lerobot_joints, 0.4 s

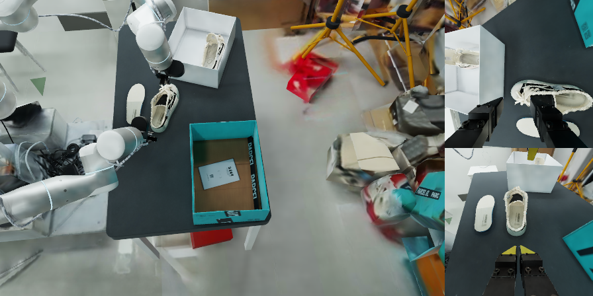R joints -86 85 -31 111 -70 49 25, 667 -176 112, 15 56 -81, 97 -26 0, 2. L joints 111 40 -11 94 90 -6 -127, 769 67 197, 6 30 -95, -28 -91 -31, 45. Camera 937 -920 1392, 3 46 -89, 100 -7 0
{"right_j1.pos": -86.0, "right_j2.pos": 85.2, "right_j3.pos": -30.8, "right_j4.pos": 111.4, "right_j5.pos": -69.9, "right_j6.pos": 48.7, "right_j7.pos": 24.8, "right_grip.pos": 3, "left_j1.pos": 111.4, "left_j2.pos": 40.1, "left_j3.pos": -10.8, "left_j4.pos": 93.6, "left_j5.pos": 89.7, "left_j6.pos": -6.0, "left_j7.pos": -127.2, "left_grip.pos": 53}

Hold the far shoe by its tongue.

{"right_j1.pos": -86.0, "right_j2.pos": 85.2, "right_j3.pos": -30.8, "right_j4.pos": 111.4, "right_j5.pos": -69.9, "right_j6.pos": 48.7, "right_j7.pos": 24.8, "right_grip.pos": 2, "left_j1.pos": 113.4, "left_j2.pos": 29.8, "left_j3.pos": -9.4, "left_j4.pos": 96.6, "left_j5.pos": 93.2, "left_j6.pos": -5.1, "left_j7.pos": -141.5, "left_grip.pos": 53}
